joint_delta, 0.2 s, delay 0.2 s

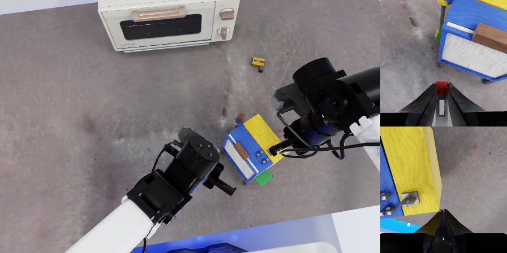R joints 12 94 92 -85 -2 -5, 295 -235 177, 1 3 -100, 29 -96 -3, 0. L joints -50 102 76 -26 0 -8, 299 -55 124, 40 -46 -79, -69 -72 7, 13. Camera 153 10 764, 34 -4 -94, -14 -99 0

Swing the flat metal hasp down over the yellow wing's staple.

R402385458520372195500 L458410376850513523487
